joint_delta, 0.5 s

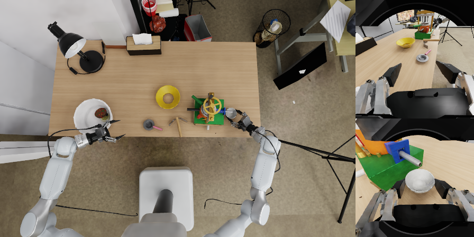R joints -27 38 10 51 31 -8 -62, 643 -454 28, 67 57 -48, 65 -76 0, 70. L joints 15 -24 24 -79 -56 4 57, 555 211 118, 35 -86 -37, -92 -38 0, 89. Camera 474 -110 1127, 13 0 -99, -2 -100 0

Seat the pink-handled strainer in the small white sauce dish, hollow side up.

R504502498496497502496515 L500500500500500500500501
